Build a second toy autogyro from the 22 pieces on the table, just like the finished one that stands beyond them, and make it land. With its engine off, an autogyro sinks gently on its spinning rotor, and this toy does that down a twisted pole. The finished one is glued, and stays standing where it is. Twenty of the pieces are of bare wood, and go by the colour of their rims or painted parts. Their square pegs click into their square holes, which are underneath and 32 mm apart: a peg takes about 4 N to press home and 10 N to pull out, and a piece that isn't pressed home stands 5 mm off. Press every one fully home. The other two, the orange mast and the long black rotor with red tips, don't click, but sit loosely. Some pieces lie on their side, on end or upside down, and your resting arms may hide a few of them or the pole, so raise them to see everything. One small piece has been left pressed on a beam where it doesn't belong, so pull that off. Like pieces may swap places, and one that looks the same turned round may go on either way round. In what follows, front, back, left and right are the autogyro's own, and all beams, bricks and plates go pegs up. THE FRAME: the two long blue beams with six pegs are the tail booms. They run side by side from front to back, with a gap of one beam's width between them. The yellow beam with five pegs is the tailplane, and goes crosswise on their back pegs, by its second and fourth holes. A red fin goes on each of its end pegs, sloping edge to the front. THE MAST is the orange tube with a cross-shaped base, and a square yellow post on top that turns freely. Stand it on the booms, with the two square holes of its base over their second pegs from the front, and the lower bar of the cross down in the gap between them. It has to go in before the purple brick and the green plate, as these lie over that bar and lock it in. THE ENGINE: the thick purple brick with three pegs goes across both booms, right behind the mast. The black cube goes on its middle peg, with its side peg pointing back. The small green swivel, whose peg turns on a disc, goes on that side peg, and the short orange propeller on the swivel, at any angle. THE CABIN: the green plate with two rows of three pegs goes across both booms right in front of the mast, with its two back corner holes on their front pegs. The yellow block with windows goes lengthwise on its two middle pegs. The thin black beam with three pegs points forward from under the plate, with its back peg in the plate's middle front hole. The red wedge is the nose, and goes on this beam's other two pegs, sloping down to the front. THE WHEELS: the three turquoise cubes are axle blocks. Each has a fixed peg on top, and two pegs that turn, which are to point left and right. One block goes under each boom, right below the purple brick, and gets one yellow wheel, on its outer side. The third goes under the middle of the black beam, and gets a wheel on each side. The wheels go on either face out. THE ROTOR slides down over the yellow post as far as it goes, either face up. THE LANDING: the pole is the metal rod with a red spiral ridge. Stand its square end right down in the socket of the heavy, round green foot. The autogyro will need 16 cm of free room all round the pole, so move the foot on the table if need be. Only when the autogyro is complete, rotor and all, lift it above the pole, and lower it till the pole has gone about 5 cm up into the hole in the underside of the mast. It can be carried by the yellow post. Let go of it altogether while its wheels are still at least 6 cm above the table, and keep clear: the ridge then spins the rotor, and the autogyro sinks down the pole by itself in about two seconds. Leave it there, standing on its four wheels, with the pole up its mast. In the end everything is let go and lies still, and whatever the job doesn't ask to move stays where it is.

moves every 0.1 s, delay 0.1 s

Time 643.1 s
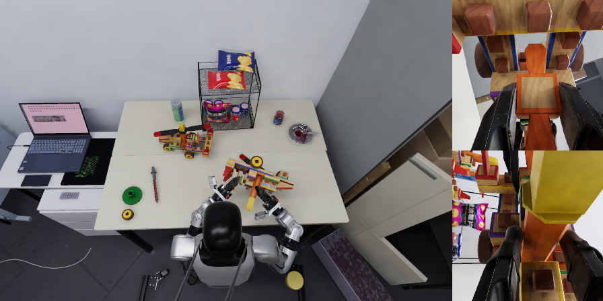C558 R534733349430475566500406465029e560759281 L518730360573476564496405469031e468765295

L502500500
hold
hold
hold
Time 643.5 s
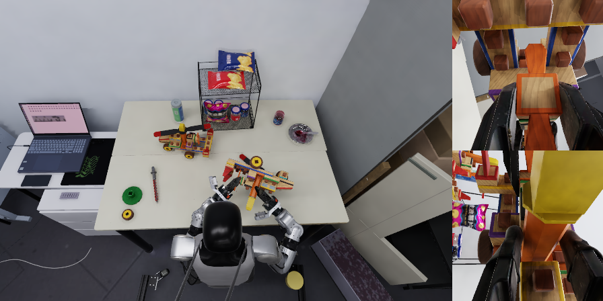C558 R534733349429475566500406465029e560759281 L519730359574477564496405469031e468765295

L504500499500502500490
L507500497
L509500496500503501490
Re500500500 L507500496e499500502
L507500495500503501490
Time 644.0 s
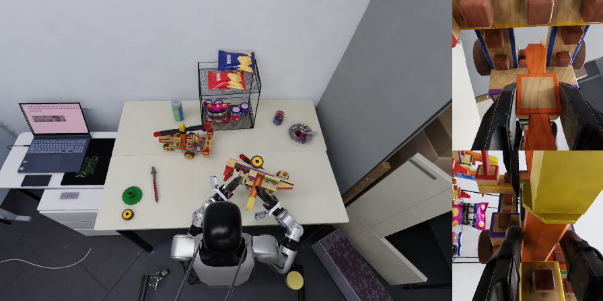C558 R534733350430475567500406465029e560759281 L520730360573477564496405470031e468765296

L509500494501504501490
L511500492501505501490
Re500500500 L510500493501504500490e499500502
L510500492501505501490
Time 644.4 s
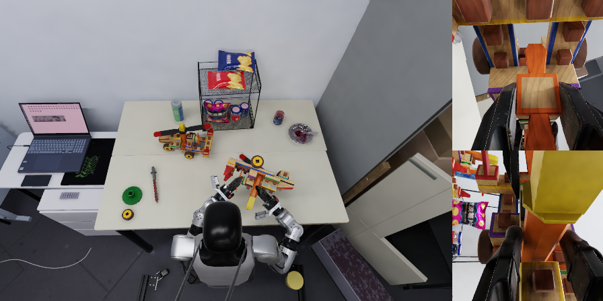C558 R535733350430475567500406465029e560759281 L521730360574477563497405470031e468765296

L508500493501504501490
L508500493501504501490
R498500499 L507500493501504500490
R498500499 L507500493501504500490
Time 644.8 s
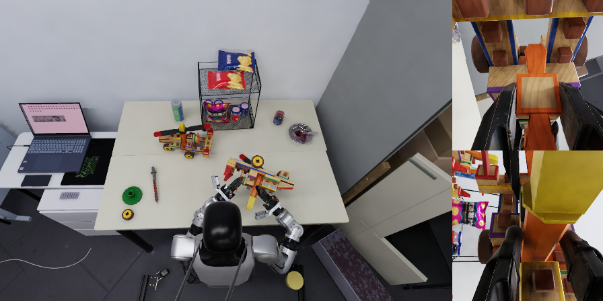C558 R535733350430475567500406465029e560759281 L522730360574477563497405470031e467765297

L507500493501504500490
R498500499 L507500493501504501490
R498500499 L507500493501504501490
R498500499 L507500493500504501490
L507500493500504501490
L507500493501504501490
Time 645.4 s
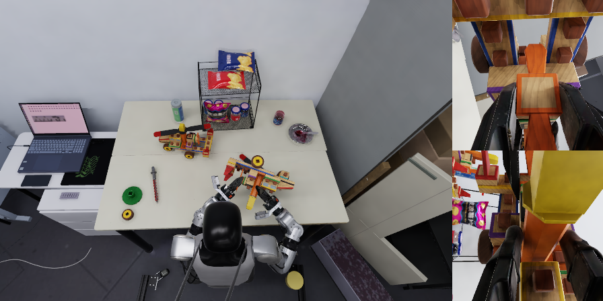C558 R535733350431475567500406465029e560759281 L522730360574477563497405470031e467765297

R499500498 L507499493501504500490
R499499498 L507499493501504500490
R498499499 L507499493501504500490
R498500499 L506500493501504500490
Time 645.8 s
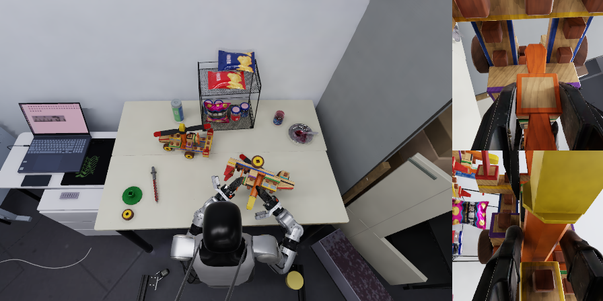C558 R535733350431475567500406465029e560759281 L522730360574477563497405470031e467765297

R498500499 L506500494501504501490
R498500499 L508500492501504501490
R498500499 L511500491501505501490
R498500499 L512500490501506501490
R498500499 L513500489501506501490
R498500499 L512500489501506501490
R498500499 L511500489501506501490
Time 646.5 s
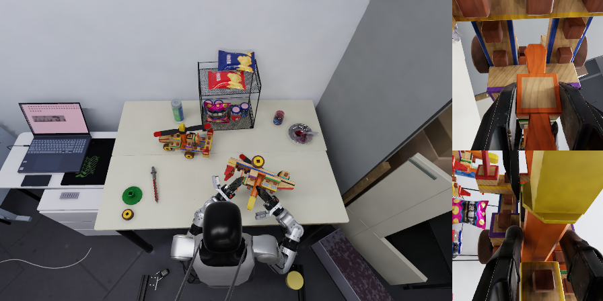C558 R535733350431475568500406465029e560759281 L522730360574477563496405470031e468765297

R497500499 L511500489501506502490
R497500499 L511500489501506502490
R497500499 L511500489501506502490
R497500499 L511500489501506501490
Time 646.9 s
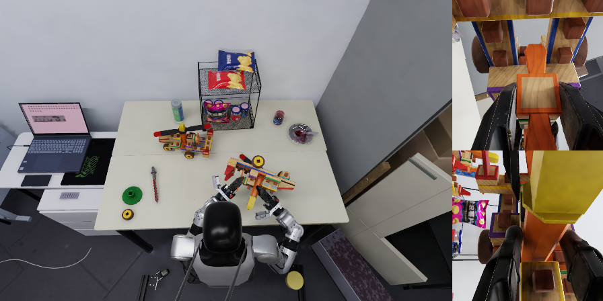C558 R535733350431475568500406465029e560759280 L522730360574478563497405470031e468765297

R497499499 L511500489502506501490
R497499499 L511500489502506501490
R497499499 L511500489502506501490
R497500499 L511500489501506501490
R497500499 L511500489501506501490
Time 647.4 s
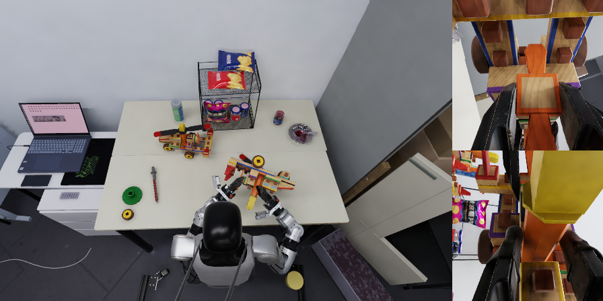C558 R535733350431475568500406465029e560759280 L522730360574477563496405470031e468765297

R497500499 L511500489501506501490
R497500499 L511500489501506501490
R497500499 L503500493501503501490
R497500499 L495500498500500500490
R497500499 L493500499500499500490
R498499499 L491500502500498499490
L494499502500499499515
L495499502500499499515
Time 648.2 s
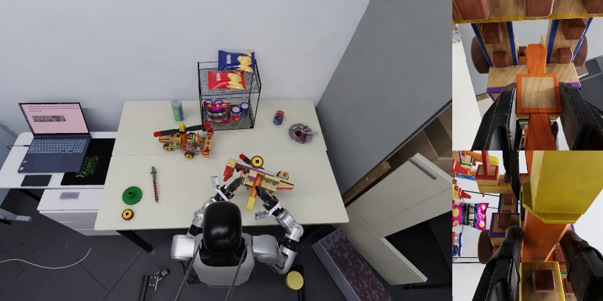C558 R534733349430475567500406465029e560759281 L521730359574477563497405469031e467765296

L496500501499499499513
R506499504500503502490 L496499502
R506499504500503502490 L496499502
R504500503 L496499502
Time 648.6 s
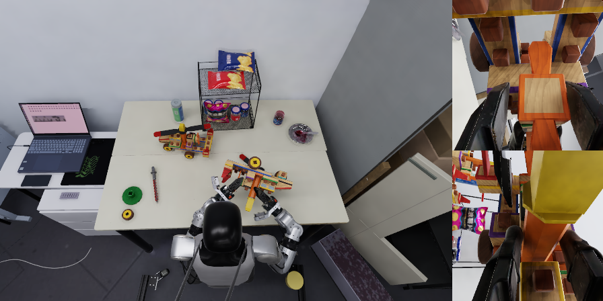C558 R533733349428475565500407464029e560759281 L521730359575478562497405470045e467765296

R503501502 L496499502
L491500500
L485501498
L473502495
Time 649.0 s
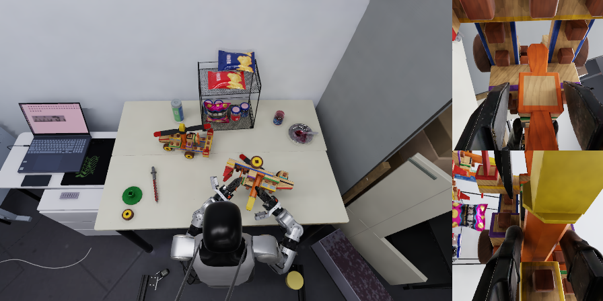C558 R534733349429474566501407464029e560759281 L520730359574478563496405470045e466765295

L465502493
L475500495
L476495506502495501520
L472494517503490504520
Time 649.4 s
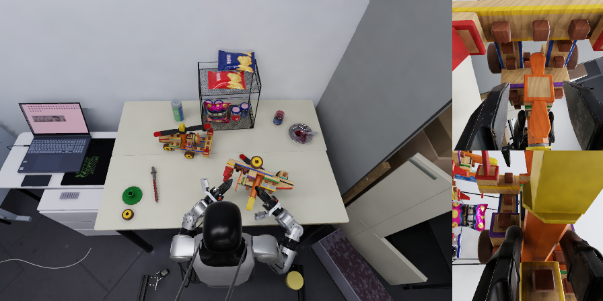C558 R534733349429474566501407464029e560759281 L510732357574478564497404471049e459765292

L466494523503486506512e496498507
L463496524503485508500e494498507
L461499522503485511500
L468500517503488511500
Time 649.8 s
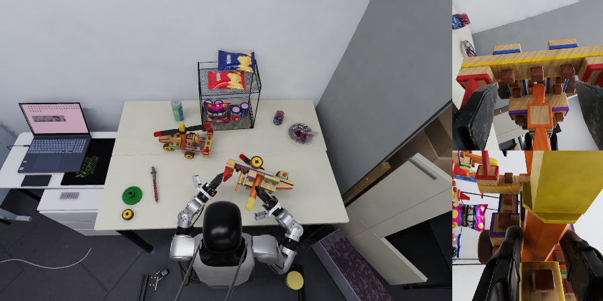C558 R534733349429474566501407464029e560759281 L499730364565480573507406468065e456764294

L466501515502487512500
L462502515502486515500
L470501512502489512500
L470501510501489513500
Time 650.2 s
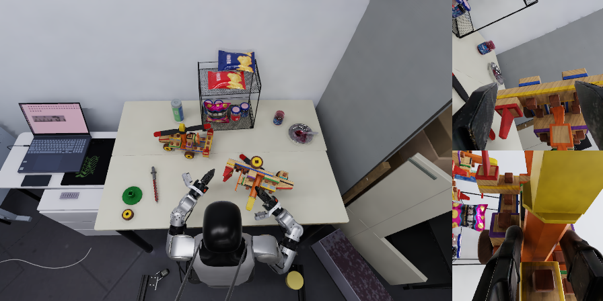C558 R534733349429474566501407464029e560759281 L488731369557488581525408469065e451762295

L466503510500488515500
L459505510499486519500
L458505509499485520500e483491500
L457506507498485520500e484491498
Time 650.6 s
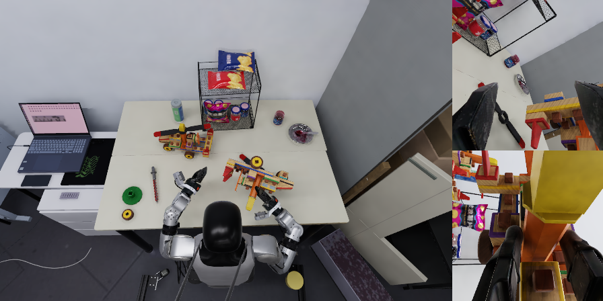C558 R534733349429474566501407464029e560759281 L478732371548498588545415474065e444760295

L456508505497485521500
L456509504495485521500
L456509502494485520500
L456509501493485519500
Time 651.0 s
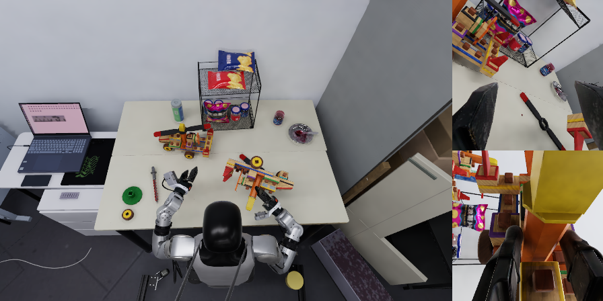C558 R534733349429474566501407464029e560759281 L465736372533513594567427487065e438756294

L455510500493486519500
L455510498492486519500
L453511497491485518500
L451512495490484517500
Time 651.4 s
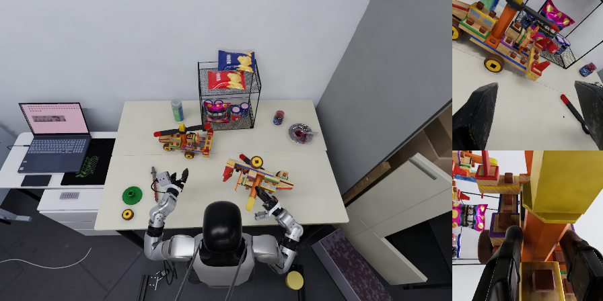C558 R534733349429474566501407464029e560759281 L452740371515528595583444503065e433751292

L450513494489484516500
L450513492488484514500
L450513490487483512500
L463508492491487508500
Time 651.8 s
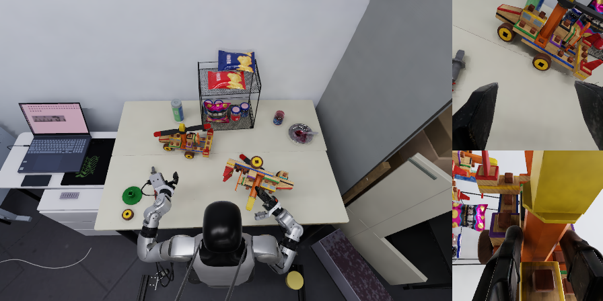C558 R534733349429474566501407464029e560759281 L438746369494542590589462524065e428747289

R490489503498498500490 L464507491492488507500
R480478506495495501490 L461509489491487507500
R478476505496494501490 L462508490491487506500
R473476503495493503490 L462509488491486505500
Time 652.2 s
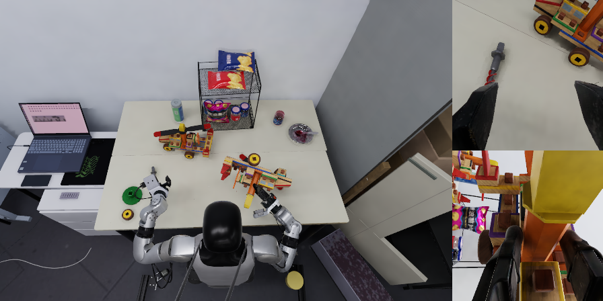C558 R531729351428476565501406467029e562758283 L429751365480552583588473539065e426744288

R470479505492493502490 L459511485489485504500e498497499
R473482504493494501490 L463508486491487504500e499499500
R470484502493492502490 L463509485491486502500
R467488503491492501490 L462511482490485502500
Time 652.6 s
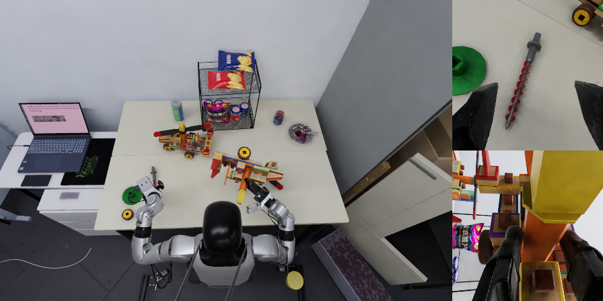C558 R521721352423478560506404473029e564757290 L419756360468562572583482553065e426743287

R470490503492493501490 L465510483491486501500
R467493500491491500490 L465509481491485500500
R464497501490491500490 L464511478491484499500
R469498500491492500490 L468509481492485500500e501502500
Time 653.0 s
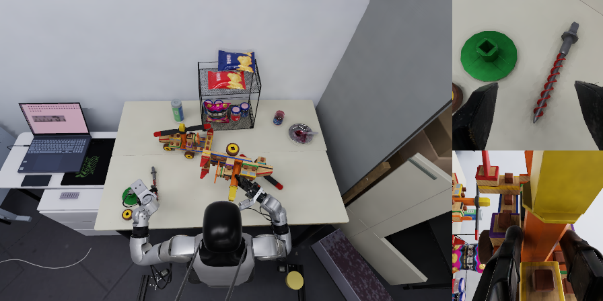C558 R510717354418482555510402483029e562757298 L410762354460570558575489565065e425743286

R467502498492491501490 L469510479493485499500e502504501
R464506499491491501490 L467511476492483497500
R470505499493492500490 L470508478493485498500
R469510498493492499490 L473510477493485496500
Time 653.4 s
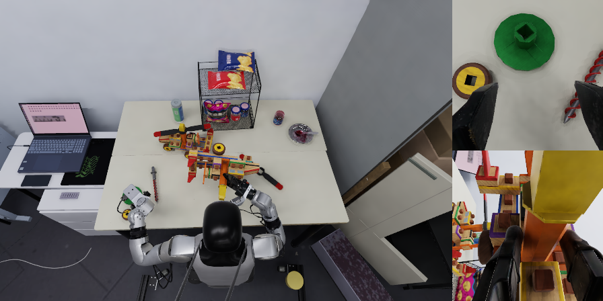C558 R499716353413485547515401496029e557757305 L402768347454578543563494577065e426744286

R466514499492491499490 L473511475493484495500
R470513498494492500490 L476508478494486496500e501502502
R471516495494492500490 L477509477495485495500
R470520494494492500490 L478511474495484494500
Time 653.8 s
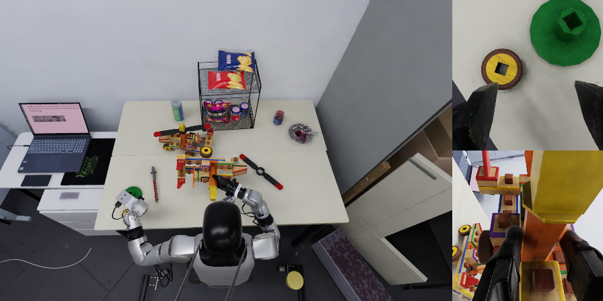C558 R489721353409489540515402508029e552758308 L396773340455584529551497586065e426744286

R472516493495492501490 L479509476495485495500
R472521492496492500490 L486504485497491497500
R472523491496491501490 L491498493499495500500
R475521491497492501490 L493495497
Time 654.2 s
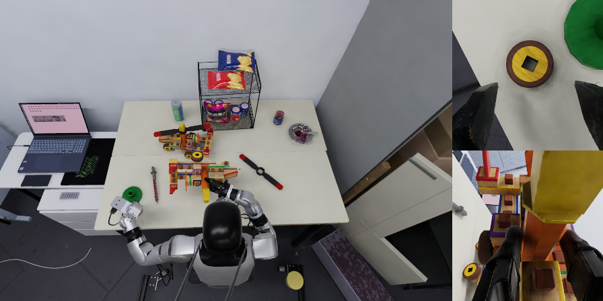C558 R480728352406491534516403519029e548759307 L393777334457588519540500592065e427745286

R477524489497492501490 L493495498e503505506
R477526488497492502490 L493494499e504505507
R479522488498492501490e497501500 L492494497
R479525487499492501490e498500501 L493496495
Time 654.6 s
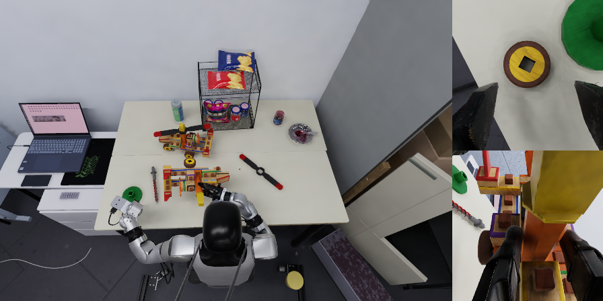C558 R473738350404493528516405529029e545760306 L392776335457588520539499592065e428746287

R480526486499492502490 L497499498
R482522486499492502490 L498499499
R484524485499492502490
R485521485500493503490 Le504505506
